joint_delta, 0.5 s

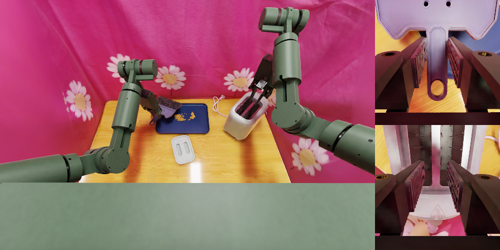R joints -31 113 117 -57 144 -107 35, 552 -317 191, 0 0 -100, 68 73 0, 27. L joints -125 -122 -99 69 -155 93 21, 540 173 81, 16 -13 -98, -43 -90 5, 24. Camera 63 7 745, 53 0 -85, 0 -100 0

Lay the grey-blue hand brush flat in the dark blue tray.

R500500500500500500500502 L487500491483494499519489
